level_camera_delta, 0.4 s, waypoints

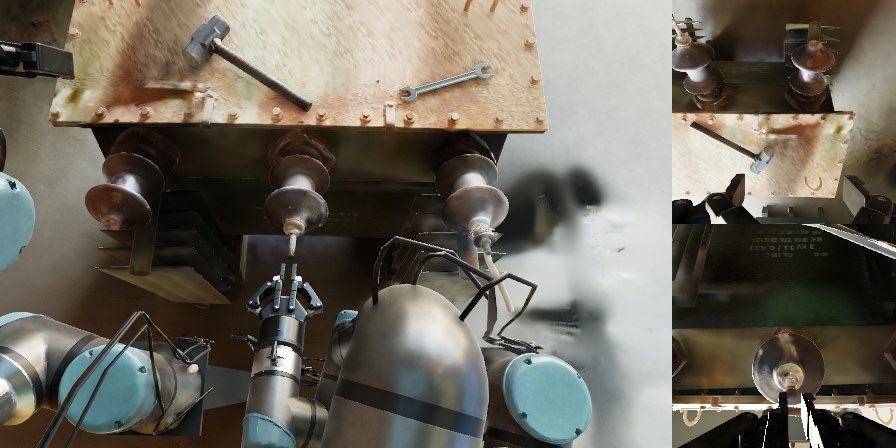R -78 865 194, 3 44 90, -100 0 3, 16. L -366 503 366, 1 88 48, -100 0 2, 88. Camera 883, 1 95 32, 100 -1 0

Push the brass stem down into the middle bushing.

R501516532500500500484
